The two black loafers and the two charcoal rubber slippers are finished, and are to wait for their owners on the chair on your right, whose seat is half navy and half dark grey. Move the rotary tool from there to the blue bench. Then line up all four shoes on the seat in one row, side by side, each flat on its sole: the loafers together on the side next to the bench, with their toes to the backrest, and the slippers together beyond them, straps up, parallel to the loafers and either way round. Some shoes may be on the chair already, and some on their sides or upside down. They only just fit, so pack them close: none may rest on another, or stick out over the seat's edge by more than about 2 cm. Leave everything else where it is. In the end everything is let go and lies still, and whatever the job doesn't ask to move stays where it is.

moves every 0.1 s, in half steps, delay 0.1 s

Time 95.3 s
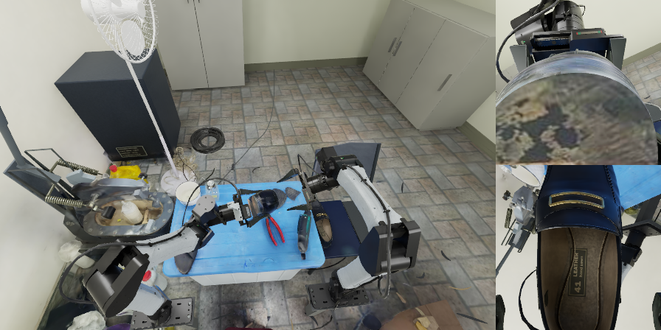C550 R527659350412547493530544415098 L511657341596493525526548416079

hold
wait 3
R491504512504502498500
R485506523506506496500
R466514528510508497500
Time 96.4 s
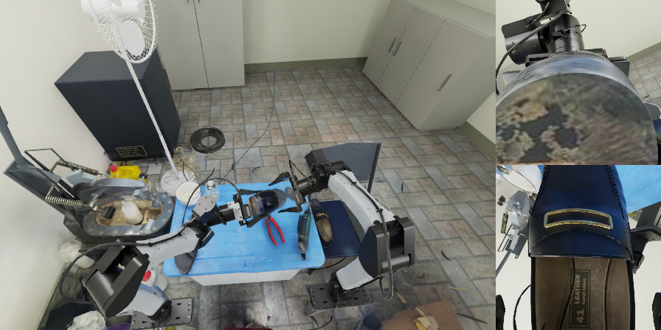C550 R519666350413548491532542415098 L511657341596493525525548416079

R443494485510504499500
R458488492510504501500
R468490492510504501500
R482488499510504501500
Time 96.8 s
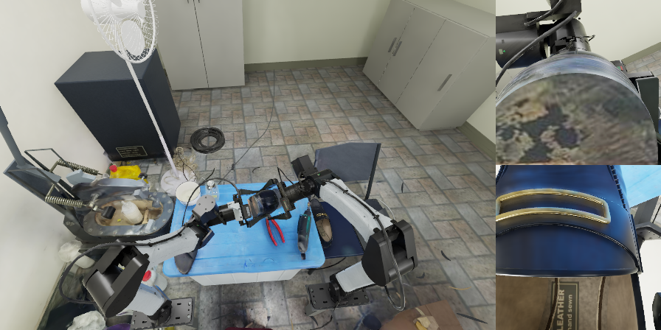C550 R509669345414549488535540416098 L511657341597493525525548416079

R492486504510506501500
R496484508510506501500
R498484508510506501500
R498484508510504501500
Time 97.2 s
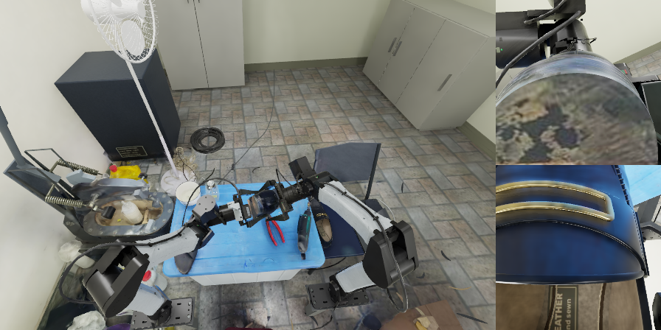C550 R508669344414549488535540415098 L511657341597494525525548416079

R498484506510504501500
R500484506510502501500
R500488504506502500500
R500494504
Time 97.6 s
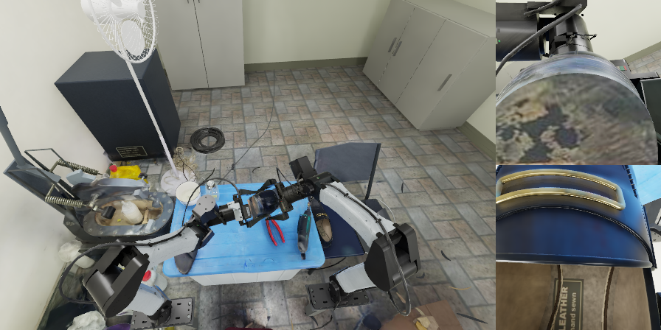C550 R508667345414549491534543416098 L511657341597494525525548416079

R498496504
R498496502
R498496502
R500496502
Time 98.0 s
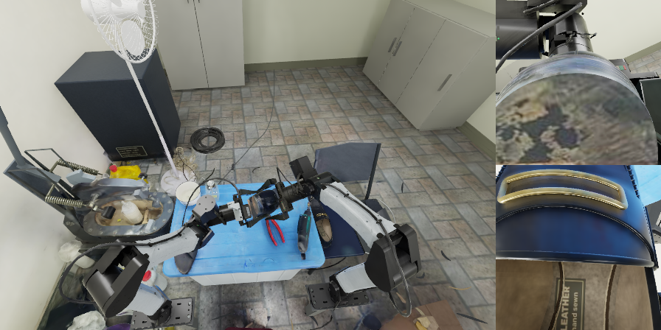C550 R508667345414550492533544416098 L511657341597494525525548416079

R500496502
R500496502
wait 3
R500502500500500500460
R500502500500500500460
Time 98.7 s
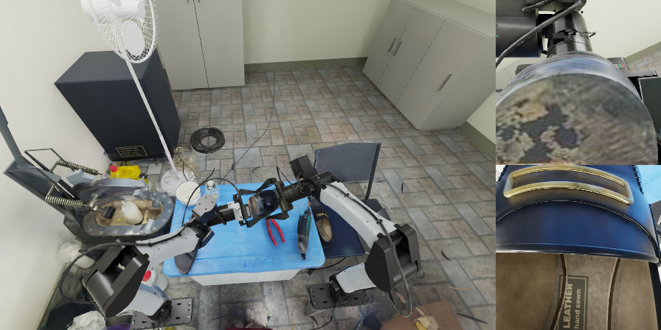C550 R508667345414550492533544417086 L511657341596494526526548416079

R500500500500500500460
R500500500500500500460
R500500500500500500460
hold
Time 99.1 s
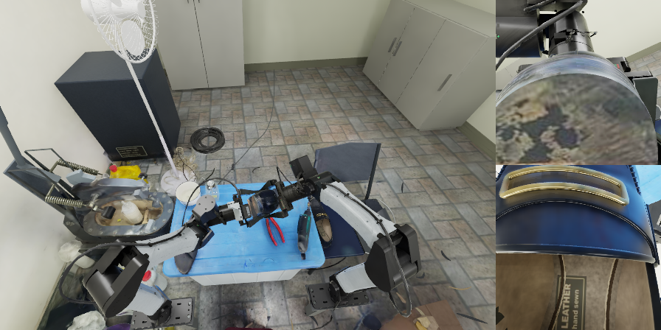C550 R508667345414550492533544417086 L511657341596494526526548416079

L500500498500500500520
L500500498500500500520
L500500498500500500518
R498496500 L504524504492500506500
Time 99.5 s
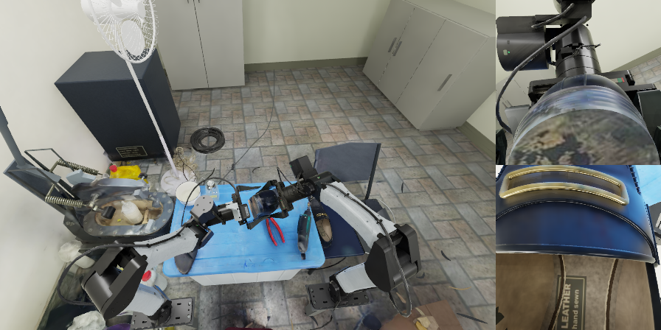C550 R509668345415552492533543416086 L510651340596487525528552420097

R496494500 L502544502485504511500
R496492500 L498546496485508511500
R496492500 L481548489485508511500
R496494500 L463548484485510511500
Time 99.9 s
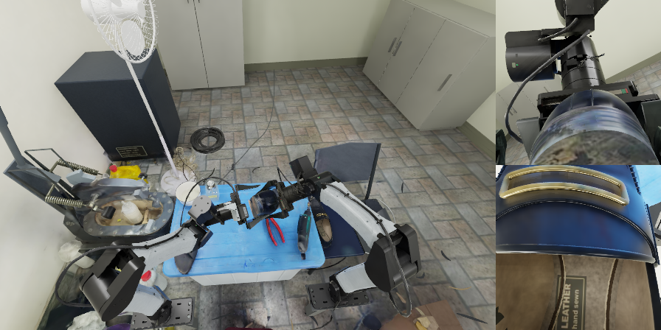C550 R509668345415552492533543416086 L510651340596487524527553420097

R496494500 L439580486467502518500
R496494500 L424602492452496525500
R510502503518494501490 L396618492428478532500
R524510507532490496490 L372626490410462537500
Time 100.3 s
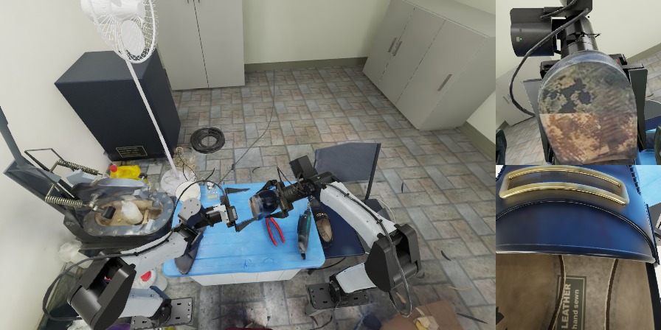C550 R509667345414551492534544417086 L497658340595496530529546416097

R561522514555490489490 L357598482408448533500
R595530520569492482490 L351576479410440531500
R633534526580498471490 L355570479412436527500
R649532529586500461490 L359568482410432525500
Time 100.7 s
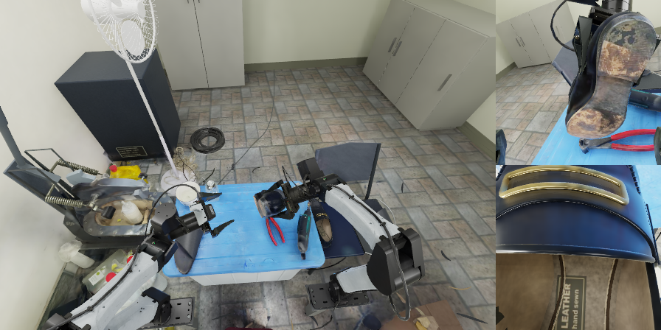C550 R520671349416555504537562431086 L474658337582515555550527418097

R656536531587500451490 L363556482413432523500
R658540533585498445490 L363550478415430521500
R658548537578496436490 L363550474415430517500
R658552541574494430490 L366550468417430515500
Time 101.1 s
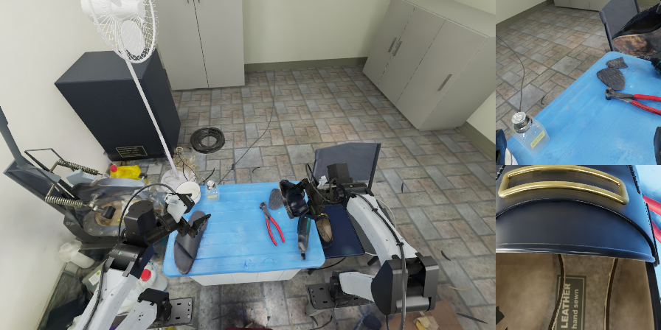C550 R541675354427562529546576453086 L455654338559535573574513434097

R654562541566490426490 L368548466415430513500
R652566545561488423490 L370542462417430511500
R646574547555486423490 L372544462415430509500
R643582550549486425490 L372542456415430507500
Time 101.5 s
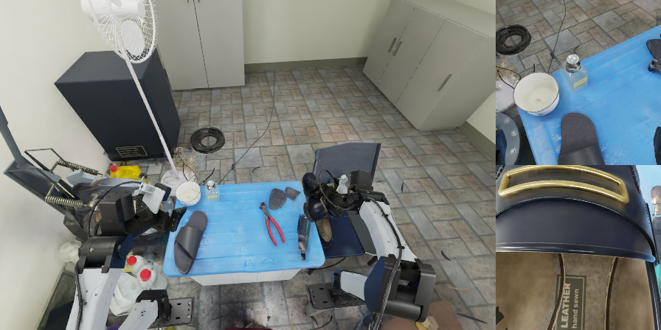C550 R564684360446570547567570473086 L433650338527558576593505463097

R637600548538484426490 L378530459420434503500
R634608544530482428490 L384520463426438502500
R630610540526478427490 L401512480442450499500
R628610538522476427490 L416502497456460495500
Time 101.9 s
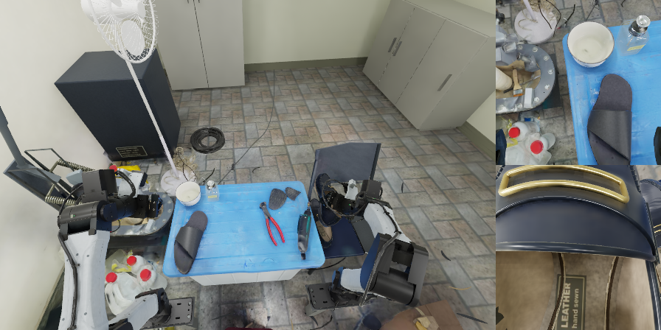C550 R585704365464576555586549488086 L410648339498581559600503499097

R628610536518474429490 L450512491468474494500
R626612531514472429490 L481522483474486492500
R627612527510472432490 L504532470476494493500
R623614523506470434490 L508528472481496491500
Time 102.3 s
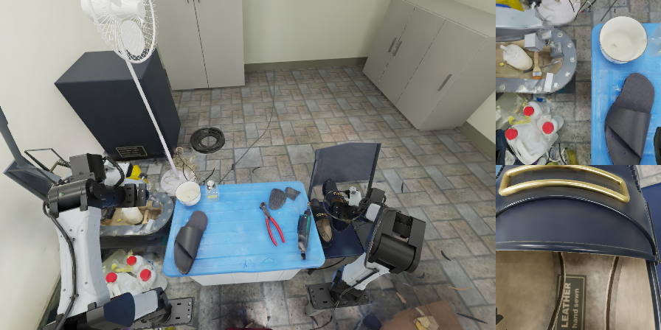C550 R601724368478581554596526501086 L403646341492585553600504508097

R617612521501472442490 L505524478482496493500
R613606523499474448490 L507522480484496491500
R598586530502482458490 L505520484486496493500
R586574529504490466490 L503514490490498495500
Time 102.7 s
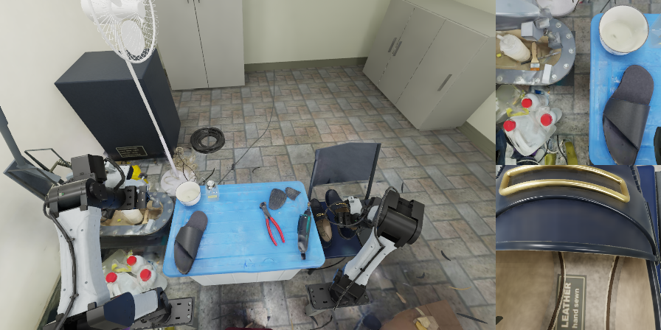C550 R614744369486586549599510512086 L404648339493587549600502510097

R553562513499496478490 L502508494494498498500
R528558498495498488490 L500504498
R517538491493500490490
R515520491494500492490
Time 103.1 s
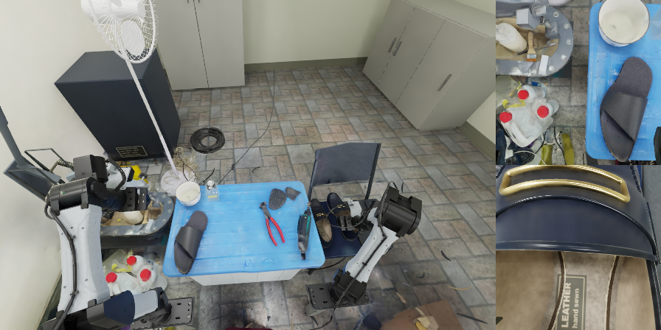C550 R618754370488586549599505515086 L404649338494589546599501511097

R518506495497502490490
R518502499497502490490
R518504497496502492490
R516504495494502492490
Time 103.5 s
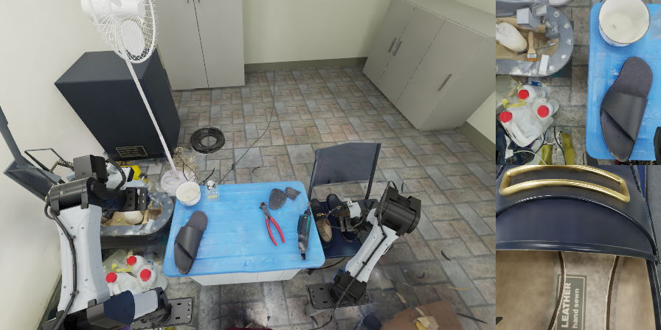C550 R618754370489586549599504516086 L404649338494589546599501511097

R512504495496502494490
R508504492
R504504494
R502504494
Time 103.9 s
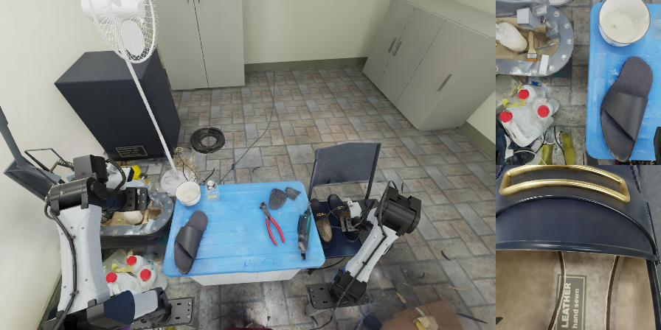C550 R620754370492587548599501515086 L404649338494589546599501511097

R500502496
hold
R496502498
R496502498
R496502498
R496502498
R496502498
hold
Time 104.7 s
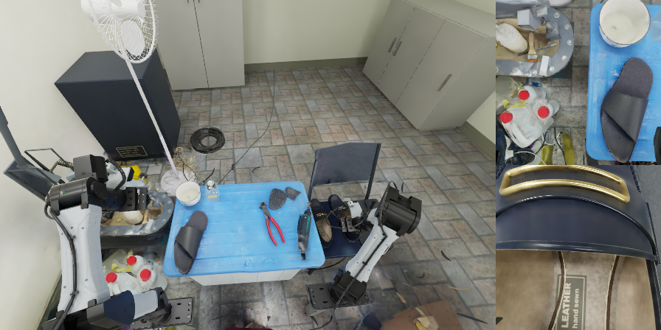C550 R621754370492587548599501515086 L404649338494588546599501511097

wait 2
R500510504502500500490
R502518508504500498490
R500532504
R496540500502500500490
R496536500
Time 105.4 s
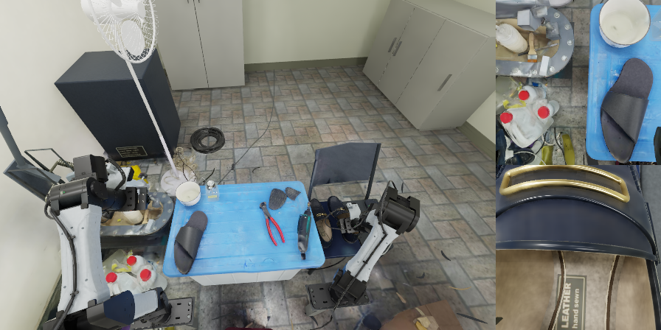C550 R620759369492588548599501515086 L404649338494588546599501511097

R496530500500500500490
R500514504
R502502508
R505496510
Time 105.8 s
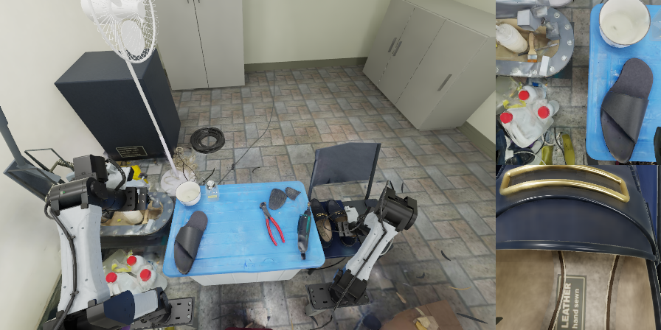C550 R619764368491588546599502515086 L404649338494588546599501511097

R505494510
R504496508
R504496508
R504496506
R504496506
R504496504
R504496504
R504496504
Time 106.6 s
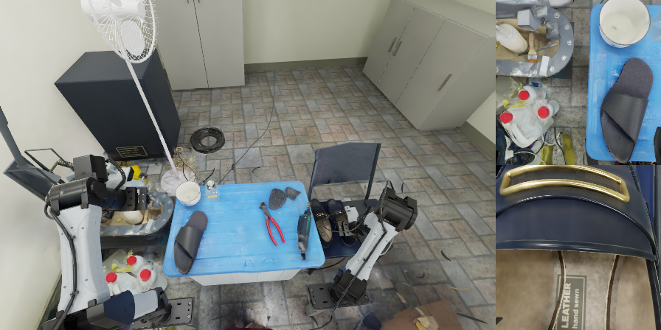C550 R620763369492588547599501515086 L404649338494588546599501511097

R502498504
hold
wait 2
R502498500500500500514
R502498500500500500514
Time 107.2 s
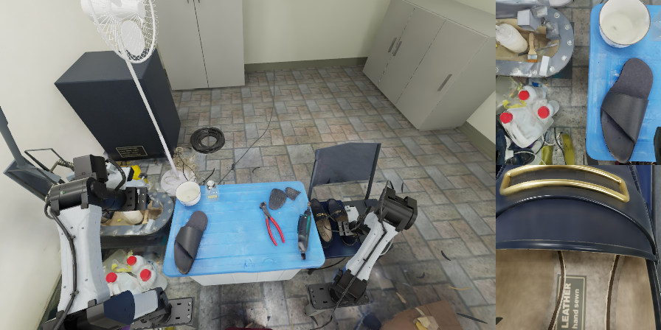C550 R620763369492588548599501515086 L404649338494588546599501511097

R500498500500500500513
R494502494
R489500483492500506500
R483496475488502507500
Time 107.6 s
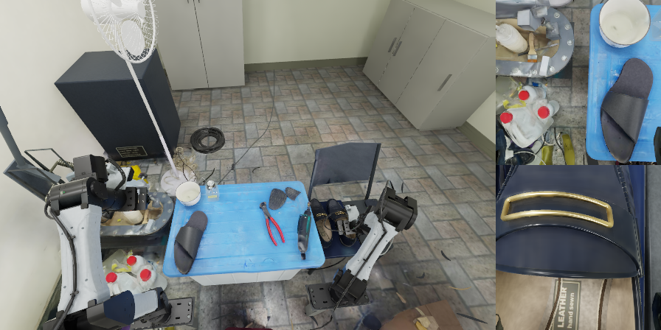C550 R621763370493587549599500515098 L404649338494588546599501511097

R482478471485502509500
R480462469485500511500
R480440469485502509500
R476428465483504509500
